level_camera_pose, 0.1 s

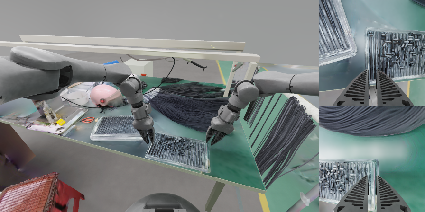R 281 557 494, -21 98 6, 94 22 -27, 21. L -51 557 495, 21 98 -6, 94 -21 -26, 21. Base. Camera 617, 0 54 84, 100 0 0
R570639374479598506594522473021 L487639374521598494594479474021 B500500500

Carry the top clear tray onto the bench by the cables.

R571630373479598506594522473037 L486631374521598495594479474037
